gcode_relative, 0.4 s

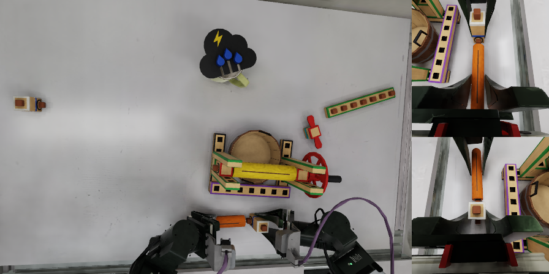R 188 -59 31, -1 88 -47, 100 0 -1, 31. L 185 63 29, 3 -87 -49, -100 -2 -2, 31. Camera 449 208 702, -5 -17 -98, 4 -99 16

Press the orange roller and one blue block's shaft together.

T1 G91 G1 X0.1 Y5.3 Z-1.6 A-0.1 B0.1 C0.5 S19.2
T2 G91 G1 X0.2 Y0.2 Z0.7 A0.0 B0.0 C0.0 S18.6
